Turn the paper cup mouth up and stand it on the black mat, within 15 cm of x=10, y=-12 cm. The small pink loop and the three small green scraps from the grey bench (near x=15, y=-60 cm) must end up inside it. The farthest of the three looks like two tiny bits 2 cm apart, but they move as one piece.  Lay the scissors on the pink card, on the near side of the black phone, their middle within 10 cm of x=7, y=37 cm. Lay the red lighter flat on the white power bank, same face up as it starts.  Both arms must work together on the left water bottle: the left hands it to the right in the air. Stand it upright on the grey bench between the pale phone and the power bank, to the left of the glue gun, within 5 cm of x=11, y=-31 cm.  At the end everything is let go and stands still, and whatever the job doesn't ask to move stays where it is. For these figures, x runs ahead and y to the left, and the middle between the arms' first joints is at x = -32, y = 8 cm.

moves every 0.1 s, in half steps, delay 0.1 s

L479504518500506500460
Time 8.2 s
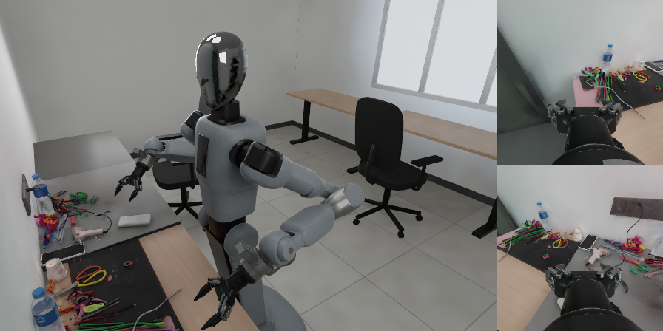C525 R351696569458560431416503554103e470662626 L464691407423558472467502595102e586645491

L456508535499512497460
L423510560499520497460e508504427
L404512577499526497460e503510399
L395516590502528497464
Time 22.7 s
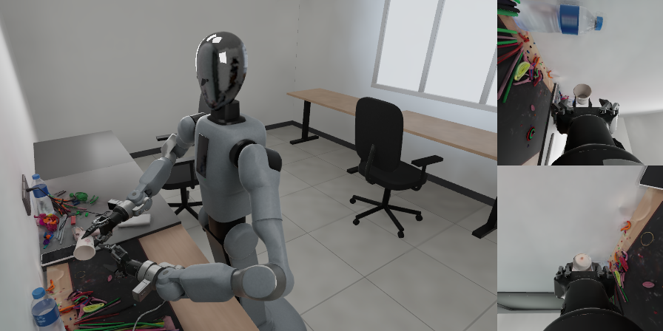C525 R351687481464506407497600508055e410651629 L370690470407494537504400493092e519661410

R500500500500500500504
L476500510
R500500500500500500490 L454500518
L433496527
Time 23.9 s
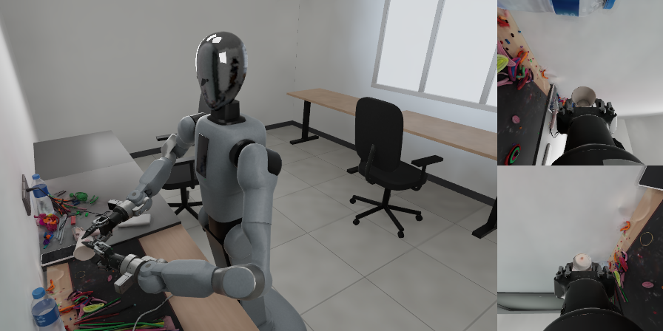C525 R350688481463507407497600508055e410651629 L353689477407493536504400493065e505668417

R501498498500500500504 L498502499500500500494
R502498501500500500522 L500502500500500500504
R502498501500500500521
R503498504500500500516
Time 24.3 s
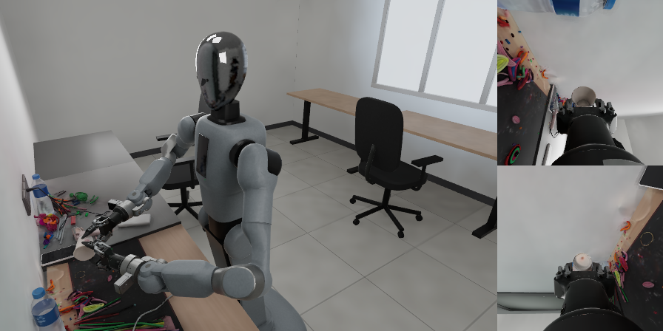C525 R351687480463506407497600508066e410651629 L353689477407493536504400492065e505668417

R501502510500500500505
R509500533
R518498554
R512506586511488509460
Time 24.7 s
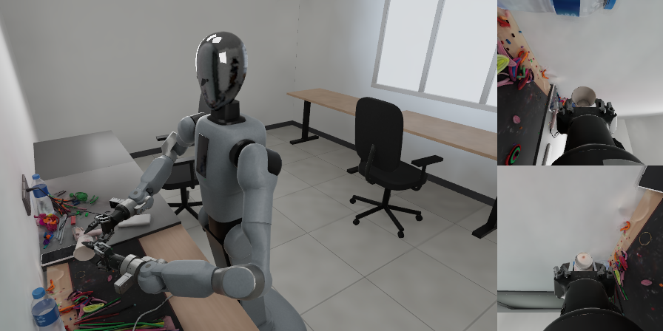C525 R353686486463506407497600507076e409643633 L353690477407493536504400492065e505668417

R501510610521476516460
R465518609532466525469 L498506508487506499500
R450526591539458529488 L497512514472512501500
R428518584540460531500 L494514519458516502500
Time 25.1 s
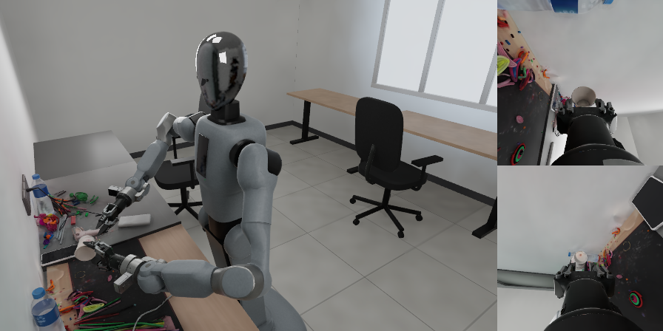C525 R352690505487520403478595523036e404625639 L353691479409497541504400502065e503666415

R424516584537460532500 L492520527446520502500
R425514582535460531500e484514487 L491520534442524502500
R421512580534462530500 L491518534442524502500
R425508573532462529500 L493518533442524502500e461474488
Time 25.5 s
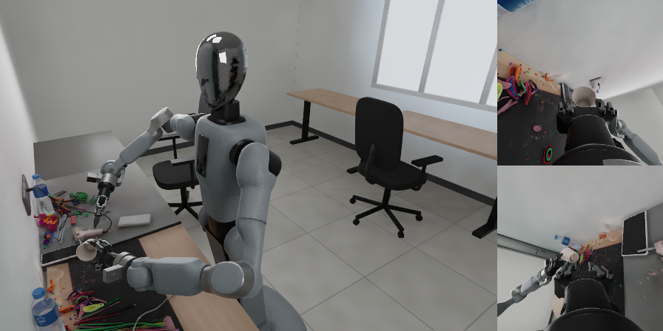C525 R341695522511547412448578535036e398620636 L351697484416516552509410542065e496659410

R426508571532462529500 L493518537442524502500e458478493
R432512577535458528500 L491516536443522503500
R427512586538456530500 L490514538443524503500
R425508573534458530500 L492518539442526502500
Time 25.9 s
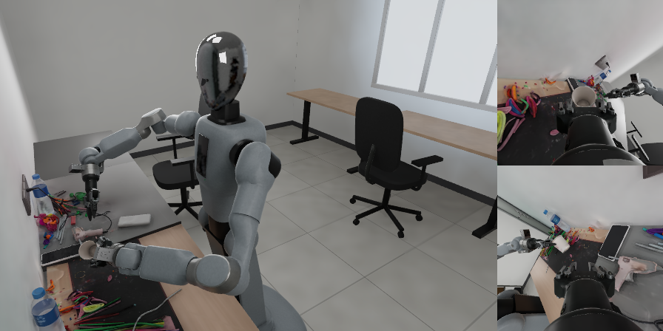C525 R331698537523568430426559533036e389619629 L350702490424536554518432571065e487654409

R436510563532458529500 L491518536441524504500
R437512564533458527500 L494518536441524504500e431468512
R440512563533458527500 L497520539442524502500
R442514564533456527500e466478463 L492522539442524502500
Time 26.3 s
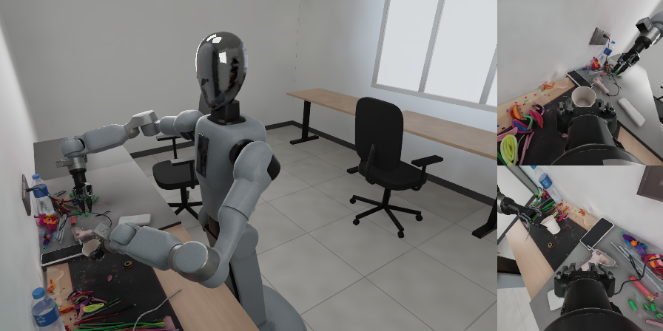C525 R317702556523590463406531515036e380618620 L349708497433560544534473590065e471646411

R445514566535456528500e472474468 L491530541442524502500
R443516569537456528500 L491552536461516501500
R443516566536454527500 L491572534479508500500e448492540
R433534559534454526500 L496568511492502498500e469492524
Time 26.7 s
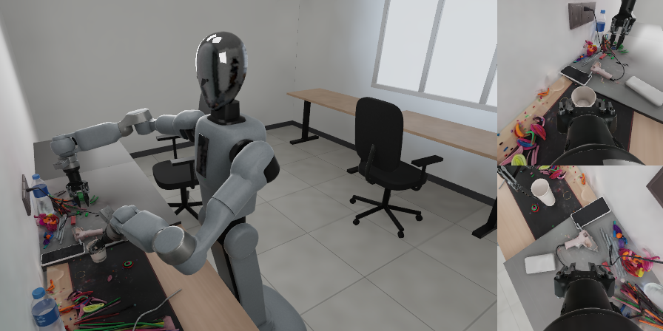C525 R306705571513599490401512492036e376616615 L347715506436569534545498589065e459642417

R422550558533456527500 L497542501
R422578530524470518500 L493516492499498502526
R424598508516482509500 L497506501500500500526
R443590496508492502500 L501504503500500500520e488484500
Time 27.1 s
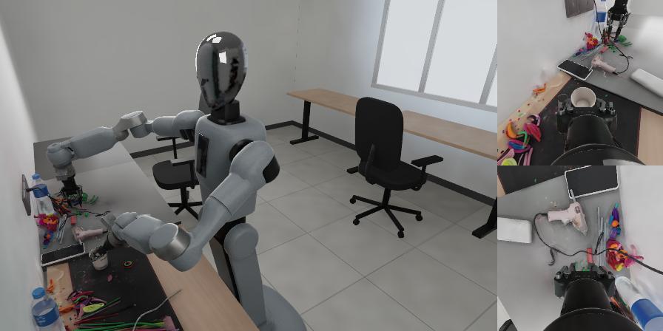C525 R288719581495599512406499466036e371619605 L347723506437570533546500589085e455641420

R459568496 L500502500500500500506e488480498
R478536499 L499498497
R495516497
R499504497
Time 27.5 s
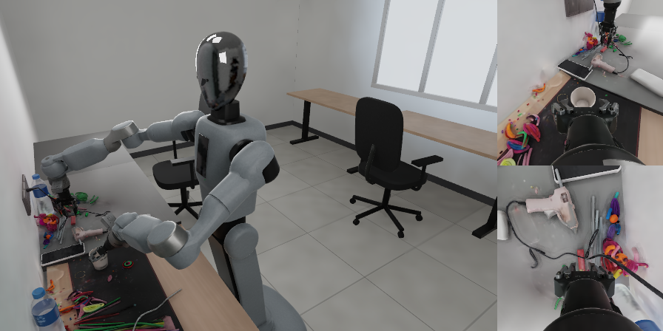C525 R282727581495599513406500466036e367624594 L347723506437570533546500589090e454640420

R502504492
R500504491
R500504491
R501504494
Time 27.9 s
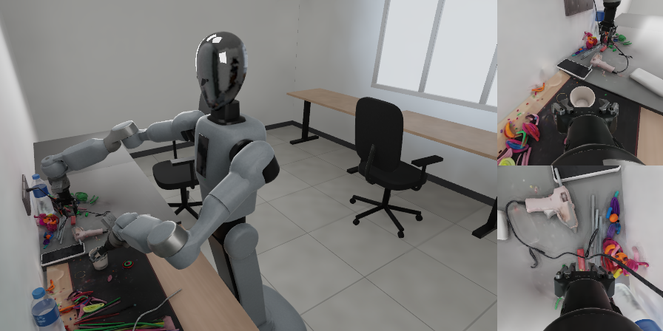C525 R282727581495599513406500466036e367624594 L347724506437570533546500589090e454640420

hold
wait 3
R503506504
R506514510
R506516510
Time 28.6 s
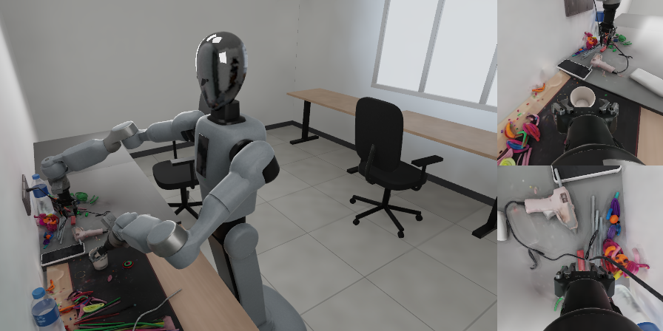C525 R283729580495599513406500466036e367625593 L347723506437570533546500589090e454639420

R501512510
R499510511
R499510506
R501508503500500500465
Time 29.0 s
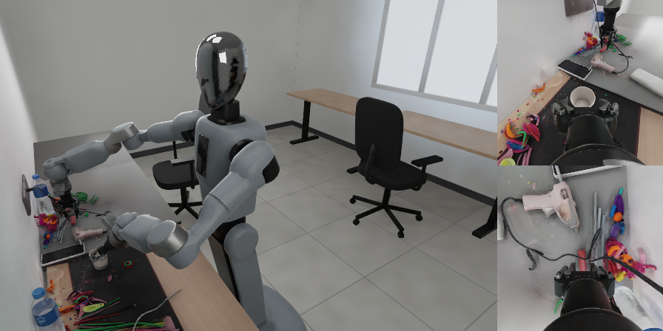C525 R283731581495599513406500466036e367626593 L347723506437570533546500589090e454639420

R499504502500500500465
R499504502500500500476
R501504503500500500480
R495480522500500500480
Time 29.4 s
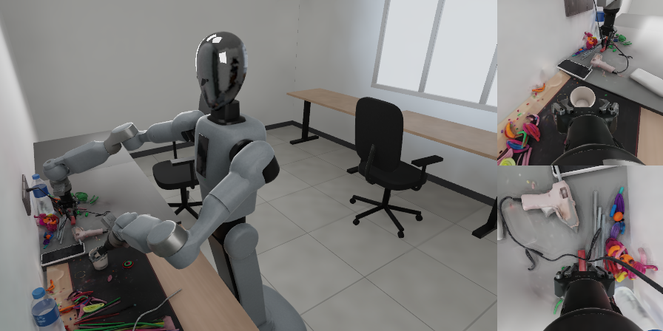C525 R283732582495599513406500466021e367626593 L347723506437570533546500589090e454639420

R488456539500500500480
R488460539
R493480526
R499494513
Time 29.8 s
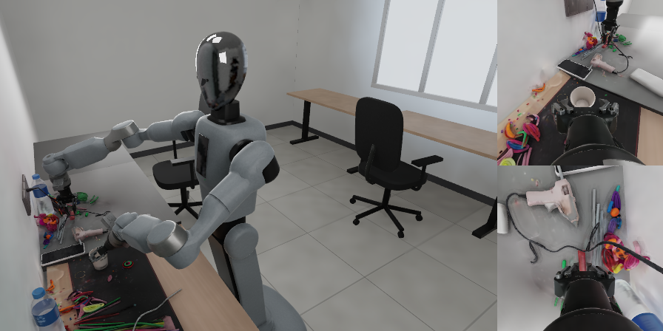C525 R281727585495599513406500465021e367624594 L347723506437570533546500589090e454639420

R499496513
R499496513
R499496513
R499496511
R499496506
R498498503
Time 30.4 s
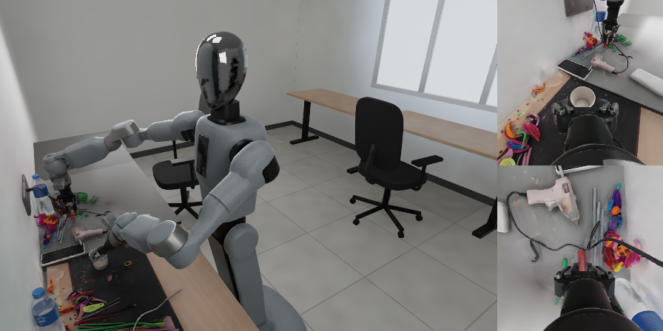C525 R281726586495599513406500466021e367624595 L347723506437570533546500589090e454639420

hold
hold
hold
hold
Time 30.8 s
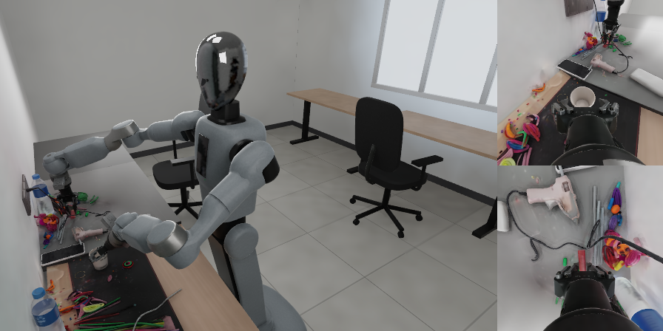C525 R281726587495599513406500466021e367623596 L347723506437570533546500589090e455639419

R516476500 L514478492
R532452504 L529456484
R562426504499488502490 L549428465501496503500
R585416499499478502490 L564412455501496503500
R610434488498458499490 L563424427502488508500e579460427
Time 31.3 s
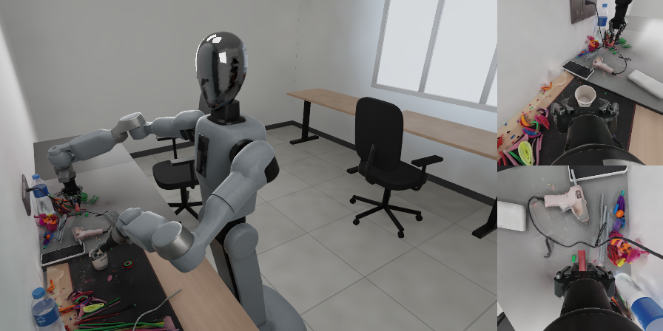C525 R290716588494599514407500462021e373617610 L354714499436570530543500590090e462635411

R621460480498442499490 L555438409504482514500e594472433
R622484478500436500490 L558460395503480511500
R617498478500436500490 L554458395505478512500
R620506477499436497490 L552456394507478513500
